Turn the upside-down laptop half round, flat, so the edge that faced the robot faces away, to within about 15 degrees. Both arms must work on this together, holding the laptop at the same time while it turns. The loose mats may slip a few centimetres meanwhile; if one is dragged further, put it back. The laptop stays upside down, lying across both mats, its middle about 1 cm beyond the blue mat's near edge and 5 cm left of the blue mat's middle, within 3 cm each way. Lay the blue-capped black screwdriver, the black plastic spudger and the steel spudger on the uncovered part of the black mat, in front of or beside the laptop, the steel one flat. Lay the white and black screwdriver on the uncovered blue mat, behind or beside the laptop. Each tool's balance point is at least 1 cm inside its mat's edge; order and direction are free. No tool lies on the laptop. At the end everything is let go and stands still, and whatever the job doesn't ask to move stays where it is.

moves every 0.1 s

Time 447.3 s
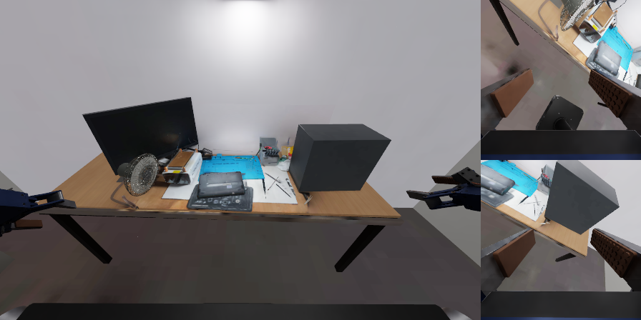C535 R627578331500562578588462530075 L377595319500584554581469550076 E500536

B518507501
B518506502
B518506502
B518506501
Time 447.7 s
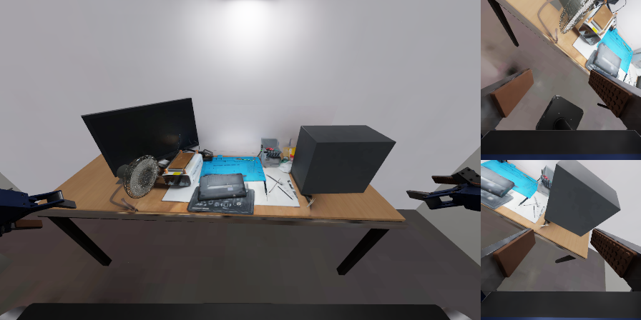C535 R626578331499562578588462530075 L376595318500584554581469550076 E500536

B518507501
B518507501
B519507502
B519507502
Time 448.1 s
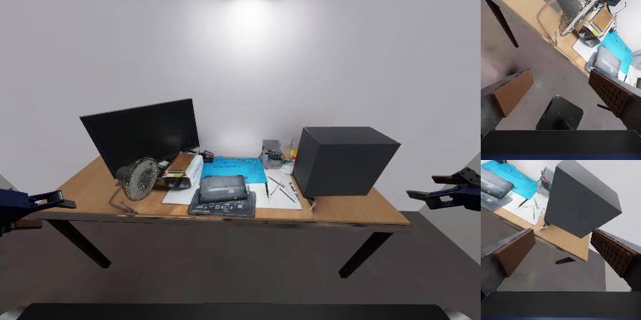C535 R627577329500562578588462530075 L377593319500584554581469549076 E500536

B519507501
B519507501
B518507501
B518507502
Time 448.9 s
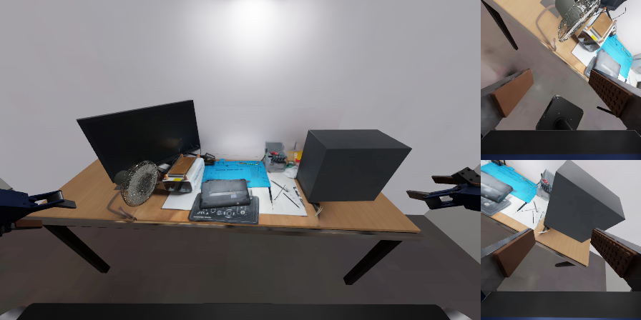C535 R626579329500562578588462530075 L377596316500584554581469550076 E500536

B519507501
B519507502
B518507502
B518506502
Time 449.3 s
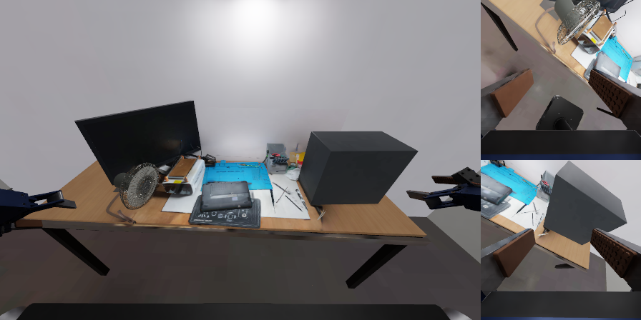C535 R627581334498562578587462532075 L377597316499584554580469551076 E500536

B518506501
B518506501
B519507501
B519507501
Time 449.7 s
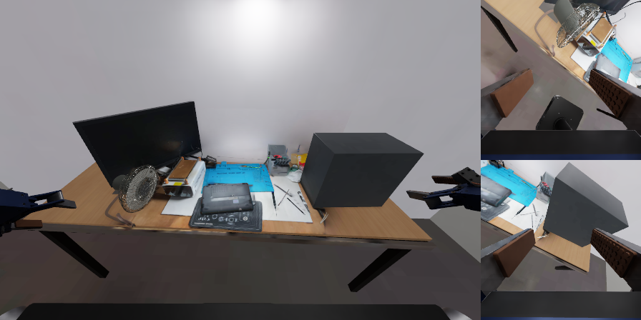C535 R627579333499562578587462531075 L378596319499584554581469550076 E500536

B519507501
B518507502
B518507502
B518507502
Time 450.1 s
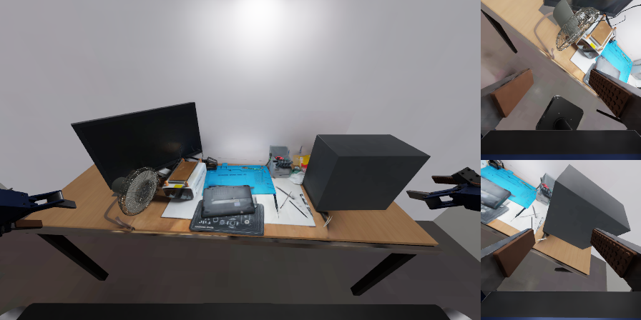C535 R626580329499562578588462530075 L376596316500584554581469550076 E500536

B518507501
B519507501
B519507501
B519507502
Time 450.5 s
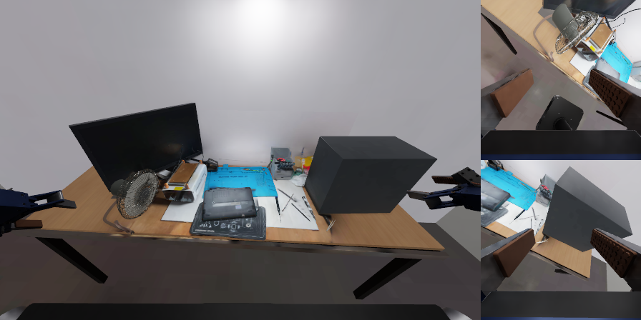C534 R627575334499562578587462531075 L377592318499584554580469550076 E500536

B518507502
B518507501
B518506501
B518506501
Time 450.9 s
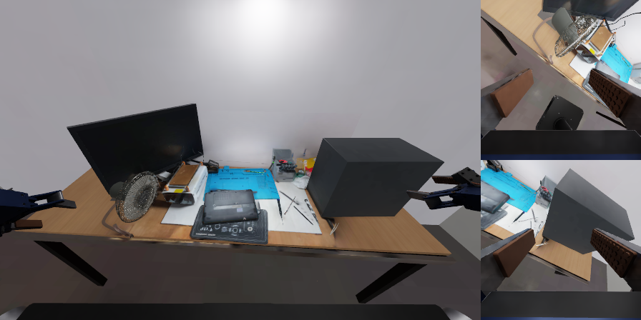C535 R629577334499562578587462531075 L379594320500584554581469550076 E500536

B519506501
B519507501
B519507502
B518507502
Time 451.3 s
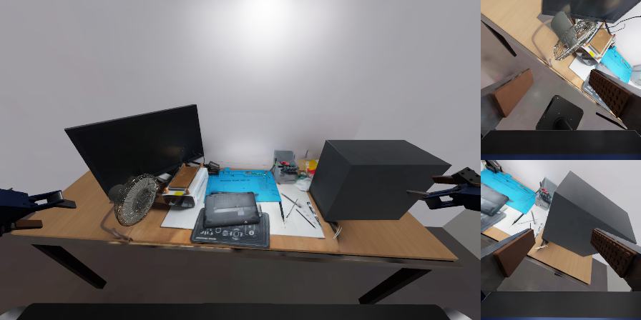C535 R632581331499562578587462531075 L382597317500584554581469550076 E500536

B518507502
B518507501
B518507501
B519507501
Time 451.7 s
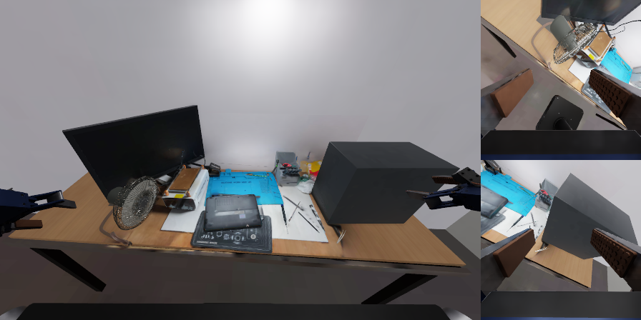C535 R625579330500562578588462530075 L376596318500584554581469549076 E500536

B519507501
B519507501
B518507501
B518507502
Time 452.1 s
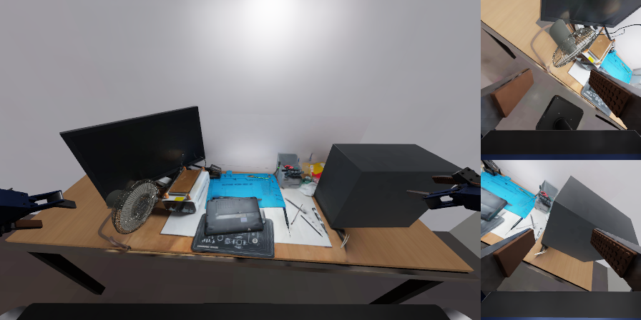C535 R627578330500562578588462530075 L378595319500584554581469549076 E500536

B518507502
B518506502
B514505501
B509503500
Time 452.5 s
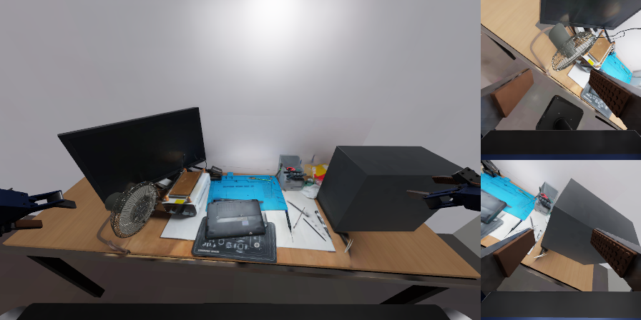C535 R627578329500562578588462530075 L377595318500584554581469549076 E500536

B505502500
hold
hold
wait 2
R494502500498499498500 L506501500499498499500
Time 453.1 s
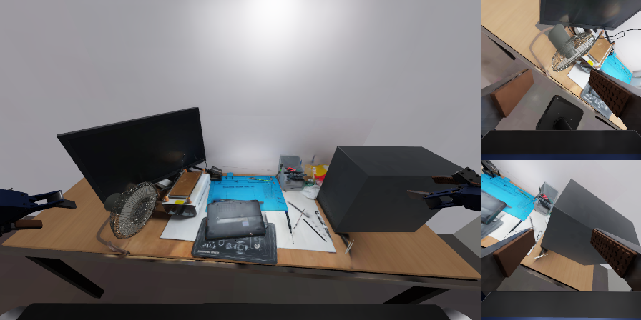C535 R629582335499562578587462531075 L379598320499584554581469550076 E500536

R489504501497497496500 L512502499498497498500
R481510499493494493500 L521506498496495497500
R472512499491492491500 L530508498495492496500
R468516499489490488500 L534509496494492496500
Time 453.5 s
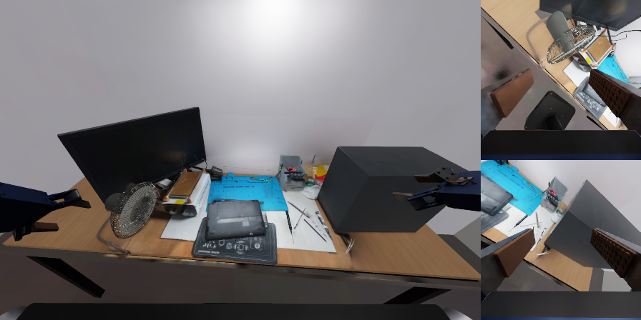C535 R618584336498569572580458542075 L390600320500587549571465562076 E500536

R465514501489489488500 L535509496494492496500
R458516500487486487500 L539510496494491496500
R451518501485483485500 L544511496493490496500
R446520501484480485500 L551513495491488496500
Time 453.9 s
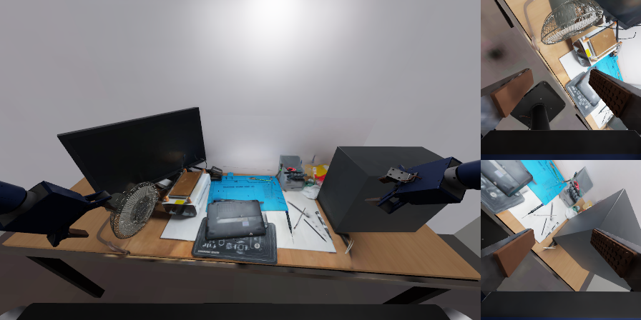C535 R599591337498582557561455566075 L409604319500591541554466577076 E500536

R442521501484479486500 L557514494491486495500
R442525502484478487500 L559515494490486496500
R444528503484476488500 L560515494490485496500
R449534504485475489500 L559520493491483496500
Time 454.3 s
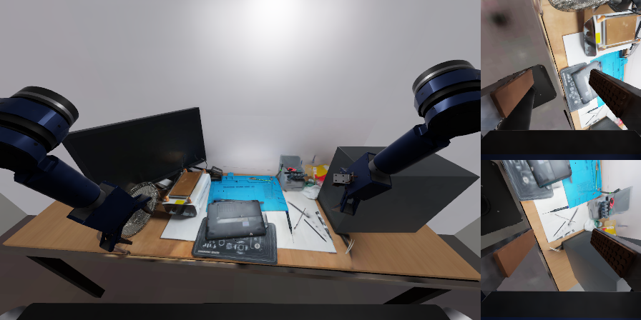C535 R577599338499592538531464588075 L432609317500596529532473591076 E500536

R452540505486474491500 L557524492491481496500
R459546507487474492500 L553530490491479496500
R465551508489475493500 L550536488492477496500
R472555509490475495500 L543543486492476497500
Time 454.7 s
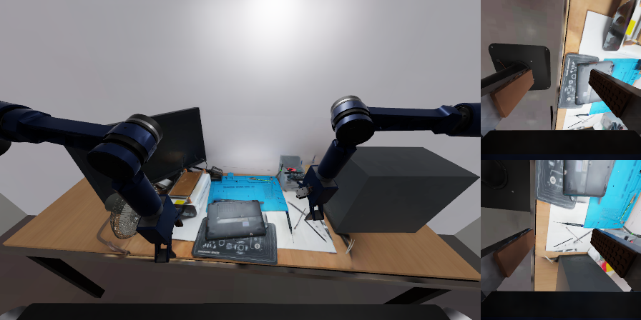C535 R558618342499598520488480597075 L456622314500599517496483599076 E500536

R478557510492475496500 L538548485493475497500
R483558510493477496500 L531552483494475497500
R485559510493477497500 L526555482494475498500
R485558510494477498500 L522555482494475499500
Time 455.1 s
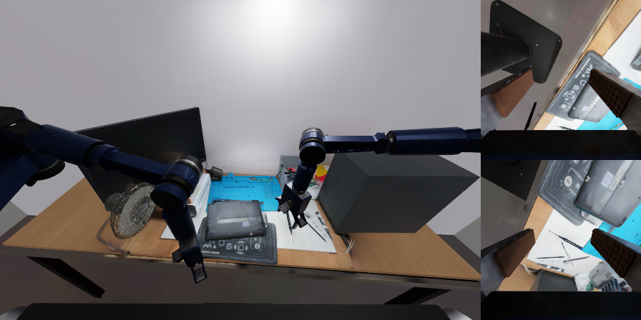C535 R549646349499600508447493585075 L471647307500600507451494587076 E500536

R486556509494478498500 L520554483495476499500
R488546507495482499500 L516545485496480500500
R490538505496486499500 L513536487496484500500
R493526504497491499500 L509525491497489500500
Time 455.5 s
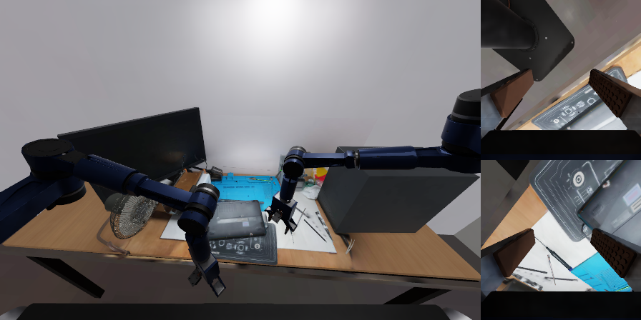C535 R544663352500600502428499569075 L478663303500600502429499570076 E500536

R495516502498494500500 L505516494499493500500
R498507501499497500500 L503507497500496500500
L501501499
hold
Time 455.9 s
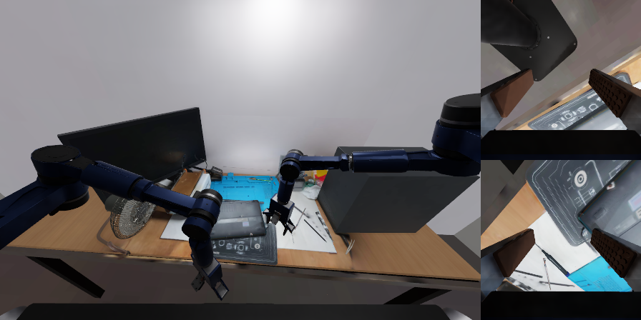C535 R543668353500600500424500565075 L479667301500600501425500566076 E500536

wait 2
B505503501
B510504501
B514505501
B517506501
B518506502
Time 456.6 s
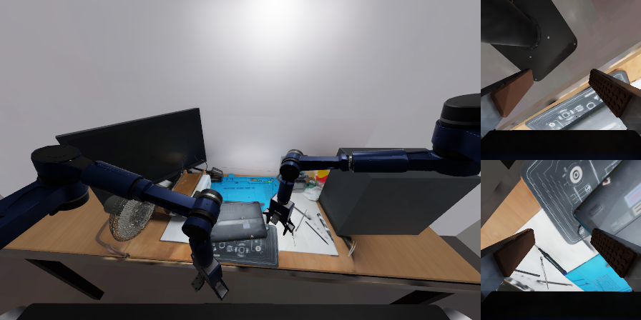C535 R538666351500600500424500565075 L475665298500600501424500565076 E500536

B519506502
B519506502
B519506502
B519506502
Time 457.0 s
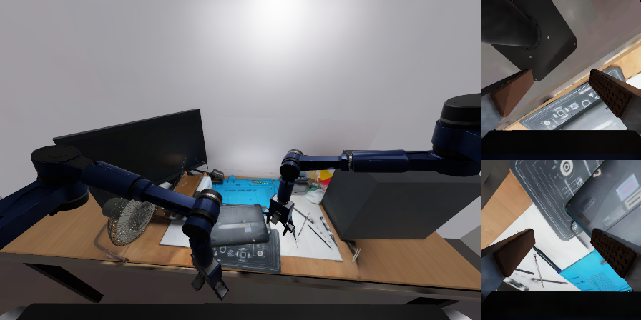C535 R542665351500600500425500566075 L478665300500600501425500566076 E500536

B518506502
B518506502
B518506501
B519506501
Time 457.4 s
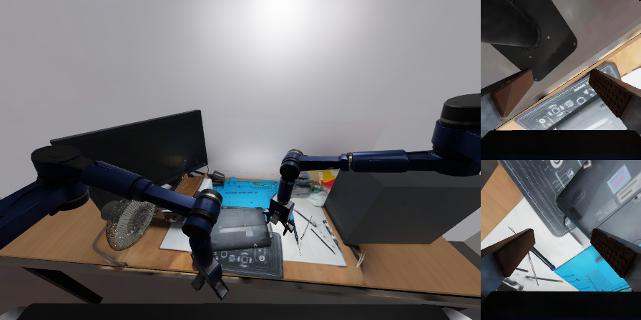C535 R541664349500600500425500566075 L477664298500600501425500566076 E500536

B519506502
B519506502
B519506502
B519506502
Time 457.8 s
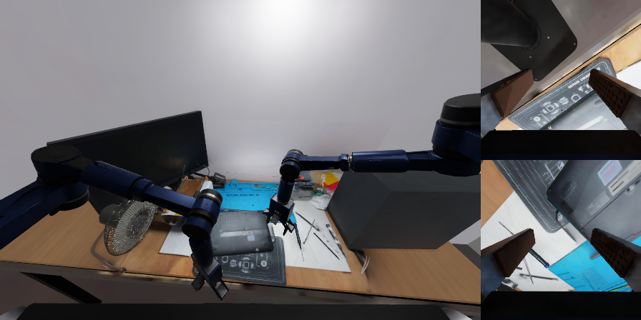C535 R539664349500600500424500565075 L476664297500600501424500565076 E500536

B518505502
B518505502
B518506502
B519506502
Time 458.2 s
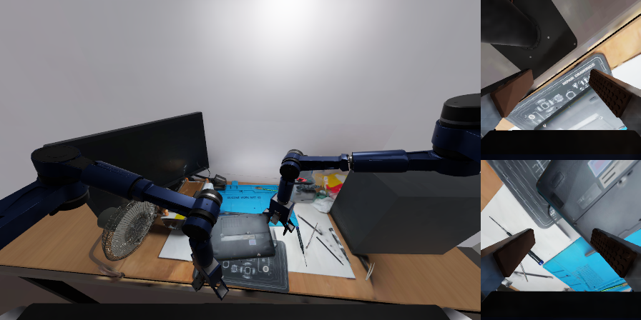C535 R542667350500600500425500566075 L479667298500600501425500566076 E500536

B519506502
B519506502
B519506501
B518506502
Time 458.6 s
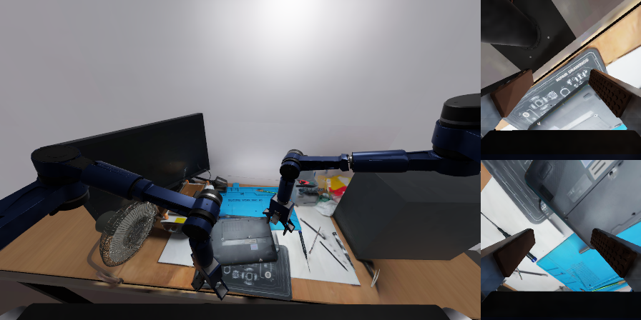C535 R541664348500600500425500566075 L477664297500600501425500566076 E500536

B518506502
B518506502
B519506502
B519506502
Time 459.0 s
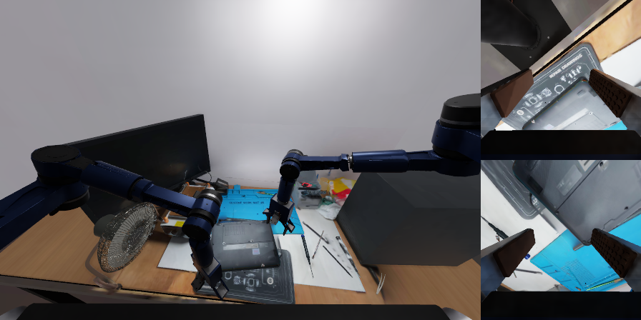C534 R542659353500600500425500566075 L479658302500600501425500566076 E500536

B519506502
B519506502
B519506502
B519506502
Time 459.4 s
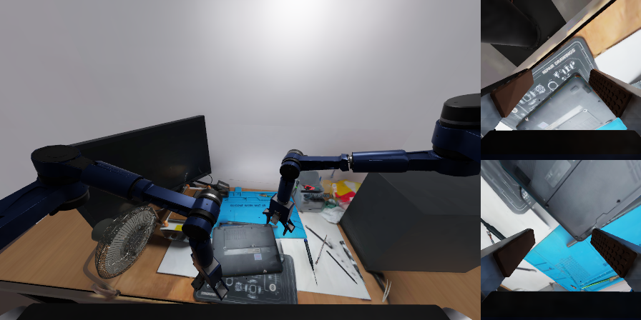C535 R539664350500600500423500564075 L476664298500600501424500565076 E500536

B518506501
B518506501
B518505502
B519505502
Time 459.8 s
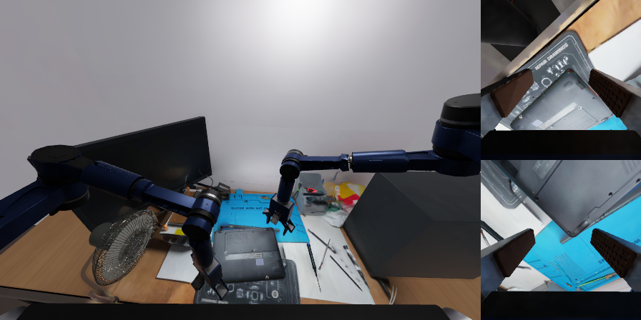C535 R536661350500600500425500566075 L472661299500600501425500566076 E500536

B519505502
B519506502
B519506502
B514505501
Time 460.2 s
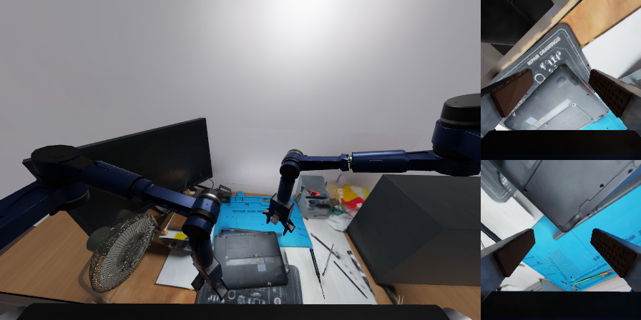C535 R539664348500600500424500565075 L475664297500600501425500566076 E500536

B509504501
hold
hold
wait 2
R500506500 L500506499
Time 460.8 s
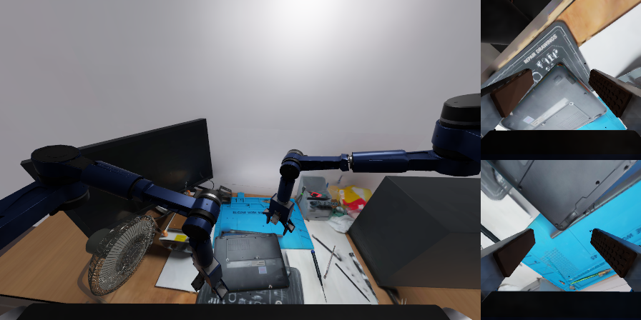C535 R540664348500600500426500567075 L475664297500600501426500567076 E500536

R500512499 L500512499
R500520499 L499520499
R500526499500499501500 L499527499
R500524499 L499524498
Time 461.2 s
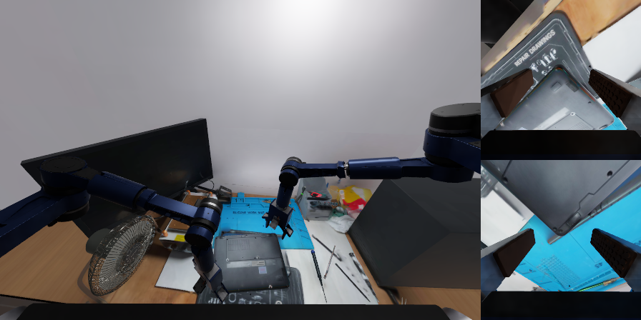C535 R540672348500600500425499566075 L475672298500600501426499567076 E500536

R501519499 L500519498
R500515499 L500515499
R500513499 L500513499
R500507499500500500493 L500507500499500500493
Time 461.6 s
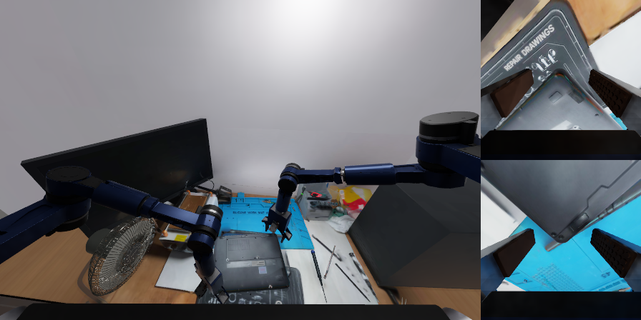C535 R540679348499600500425499566075 L475679297500600501426499567076 E500536

R500501499500500500493 L500501500499500500493
R500500500500500500485 L499500500500500500485
R500500501500500500485 L500500500500500500485
R500500500500500500485 L500500500500500500485
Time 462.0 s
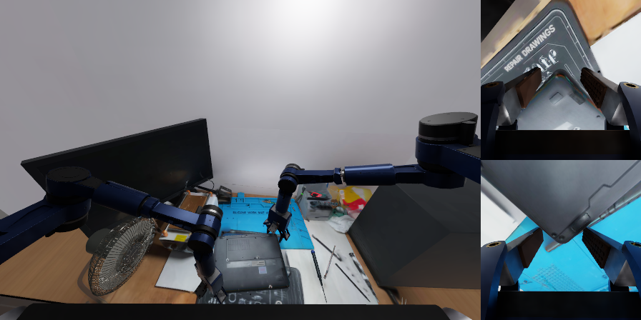C535 R540680348500600500425500566054 L475680297500600500426500567054 E500536

R499500500500500500485 L500500500500500500485
R500500500500500500485 L500500500500500500485
R500500499500500500485 L500500500500500500485
R499500499500500500485 L500500500500500500485
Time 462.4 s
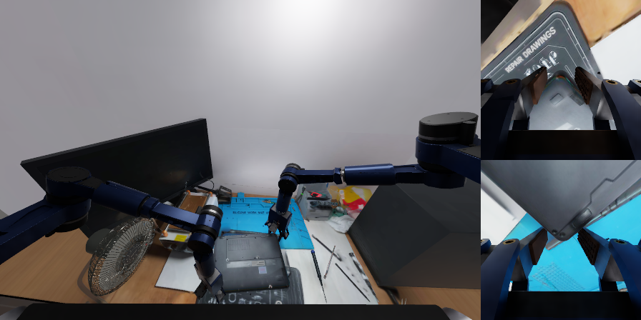C535 R541680348500600501425500566045 L475680296500600500426500567040 E500536

R499500500500500500485 L500500500500501500485
R499500500500500500493 L500500501500501500485
R499500499500500500485 L500500501500500500485
R499500499500500500493 L500500500500500500493
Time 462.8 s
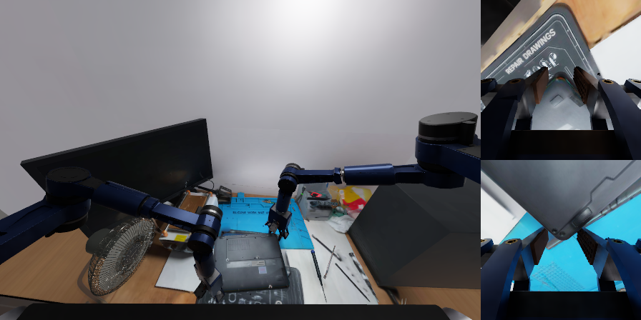C535 R541680348501600501425500566043 L475680296499600499426500567038 E500536

R498500499500500500493 L501500500500500500493
R499494499500500500493 L501495501500500500493
R499489499 L500489501
R499488499 L500488501
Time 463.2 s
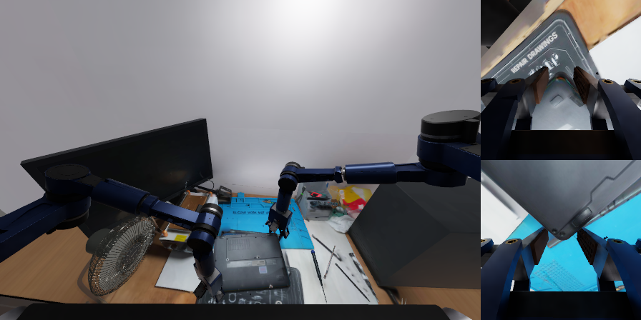C535 R541678348501600501425500566042 L475677296499600499426500567037 E500536

R499488499 L500488501
R499493499 L501493502
R499498500 L501498502
hold
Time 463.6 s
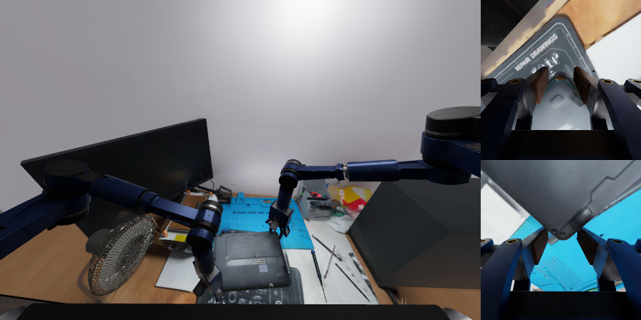C535 R541675348501600501425500566042 L475674296499600499426500567037 E500536

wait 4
R499500499
R499500499
R498500498
R499499499
R499499499
R499500498
hold
R502500495500503501490 L498500505501504500490
R505500491500507501490 L495500509501507500490
R510500483499514500490 L490500517500513499490
R513500476499519500490 L487500524500519499490
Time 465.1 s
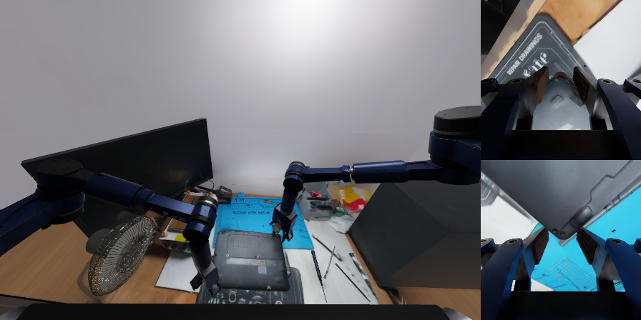C535 R545675343501600501437500578041 L471674301500600499438500578037 E500536

R514500467500524500490 L486500534500524500490
R515499461500528500490 L487500540500528500490
R510499458500528501490 L492500543501528500490
R506500456500529501490 L497500545501528500490
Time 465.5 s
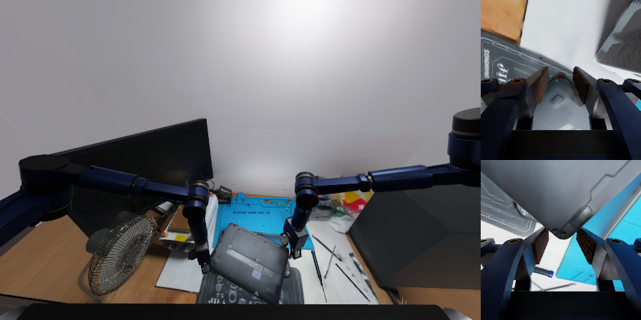C535 R553678322501600501477499597041 L469678315498600500477500597036 E500536

R500500456499529500490 L503500544500529500490
R495500456499528500490 L507499544500528500490
R489500457500528501490 L513499541500528499490
R485499459500528501490 L518500539500528499490
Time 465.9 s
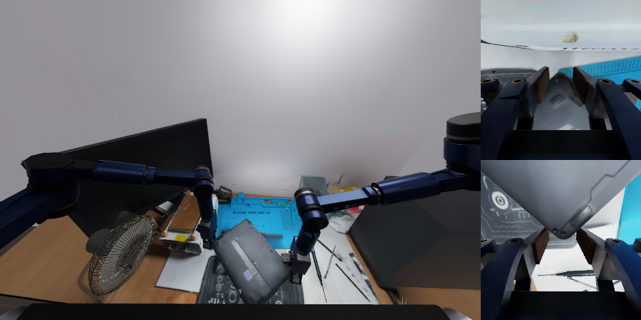C535 R551678303501600500524499597041 L472678336498600501524500597035 E500536

R481499462500527500490 L522500536500528500490
R477500465500526500490 L526499532500528500490
R477502472500521501490 L525501524500523500490
R479503479500517501490 L524503517500518500490
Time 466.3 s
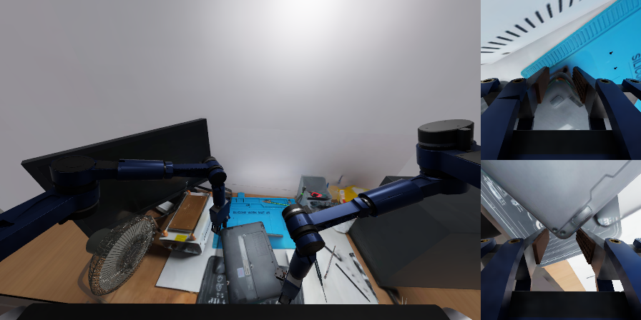C535 R543679290501600500557499583040 L481678348498600501556500583035 E500536

R486506487500511500490 L517506511499512499490
R491509493500506500490 L511509505499507499490
R495508497501503500526 L506507501500503500531
R498505499501500500526 L503506498500501500531
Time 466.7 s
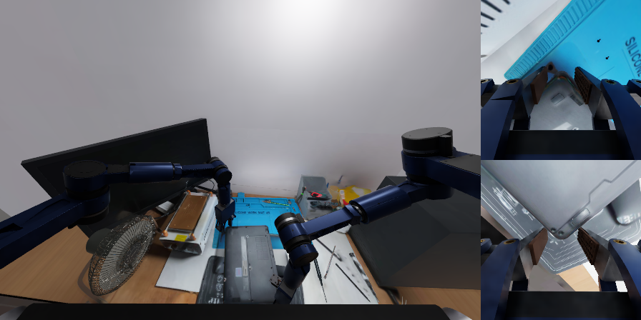C535 R538682286501600501566499575052 L487681352499600501566500575049 E500536

R499502501500500501520 L502503498500501500524
R500501500500500500505 L500501499500500500507
hold
hold
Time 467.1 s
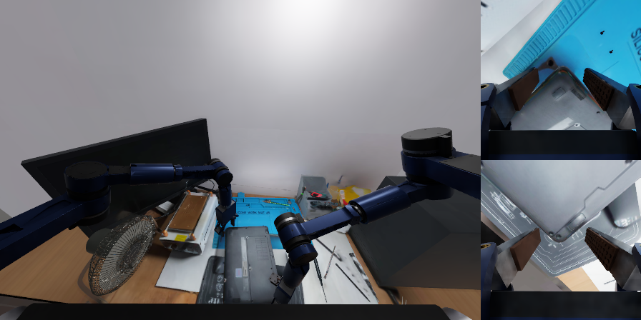C535 R538682287500600502566499575063 L488682351500600501567500574064 E500536

hold
hold
R500492500500500500512 L500492500500500500512
R499484500500500500512 L500484500500500500512
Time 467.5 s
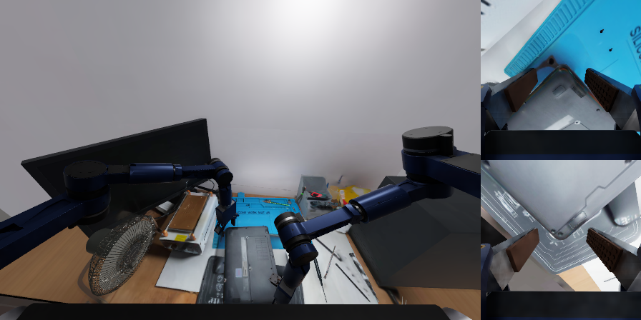C535 R538681286501600501566499575066 L488681350500600500567500574067 E500536

R503473509500495500509 L496472495500495500509
R508464516500490500500 L491464488500490500500
R518476537500479500500 L479477471500479500500
R526492554500468500500 L469491455500468500500
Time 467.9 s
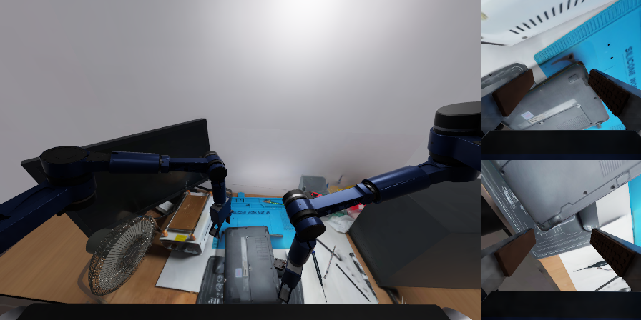C535 R543669297501600500542499591074 L481669340500600500545500590075 E500536

R523497561500467500500 L472497447500465500500
R516498563500466500500 L480498444500464500500
R506499563500465500500 L492499440500464500500
R497500562500465500500 L502501438500465500500
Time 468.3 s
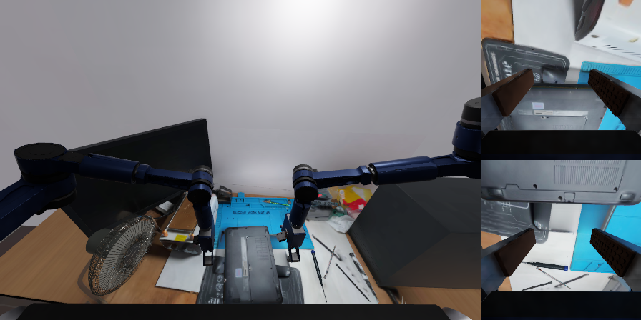C535 R549669324501600500486500599074 L474668315500600500486500599075 E500536

R484503559500465500500 L515503440500465500500
R475505556500465500500 L524504443500465500500
R471505546500468501500 L528505450500470500500
R470505538500473500500 L530506457500474500500
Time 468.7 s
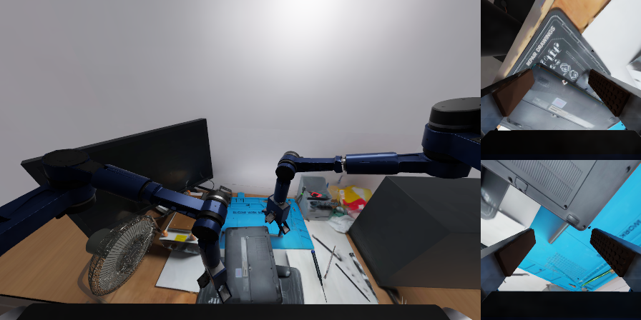C535 R539671347501600500438500579074 L484671291500600500438500579075 E500536

R477504526500482500500 L522504471500482499500
R484503515500489500500 L513502481500490499500
R494501508500495500500 L506501492500495500500
R498500501 L502500498
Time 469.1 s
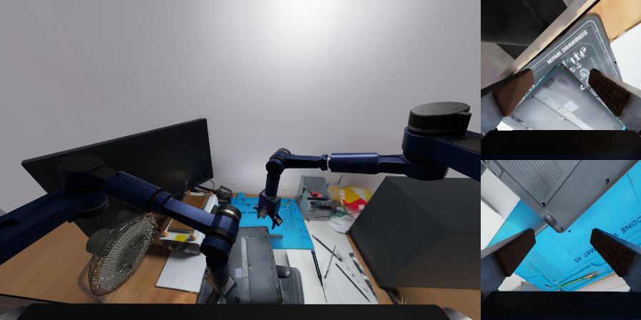C535 R533672353501600500427501569074 L489672284501600500428501569075 E500536

L500500500
hold
hold
R501507499500499500500 L501507501
R502515498 L501515501500499501500
